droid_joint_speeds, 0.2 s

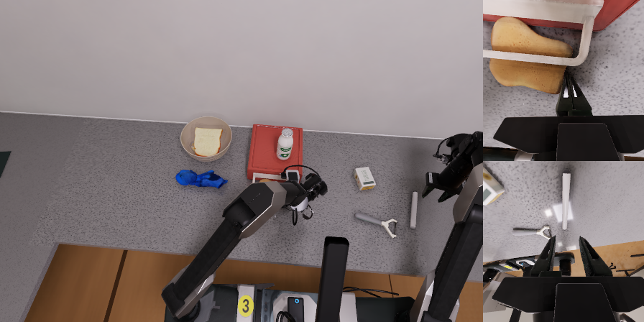R joints -15 130 -124 86 2 -1, 353 -420 131, -14 3 -99, -26 -97 0, 42. L joints -48 135 -93 28 23 -48, 353 23 18, 41 4 -91, 7 -100 -1, 0. Camera -102 147 1002, 53 5 -85, 8 -100 -1

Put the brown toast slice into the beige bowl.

[0.00, 0.00, 0.00, 0.00, 0.00, 0.00, 0.56, 0.03, -0.30, 0.67, -0.37, -0.01, 0.02, 1.00]
